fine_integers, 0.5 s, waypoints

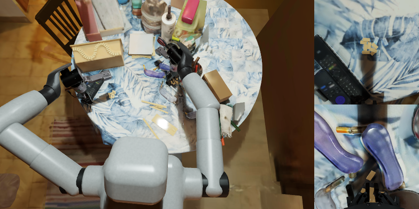R 565 -125 14, 0 1 -100, 64 -77 -1, 9. L 408 329 86, 0 0 -100, -89 -47 0, 16. Camera 40 -45 1177, 29 1 -96, 2 -100 0
56533,-12544,1439,-29465,-10642,18,884,40790,32878,8615,26887,-16237,17,1593

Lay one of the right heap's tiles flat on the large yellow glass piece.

57039,-11424,4262,-29501,-10740,43,308,40795,32863,8619,26893,-16245,24,1527
